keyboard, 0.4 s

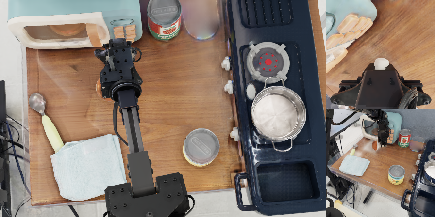R -85 950 270, -10 99 13, 82 15 -56, 18. Camera 992, 0 98 20, 100 0 0

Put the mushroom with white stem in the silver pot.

> d2 r21 s3 x7
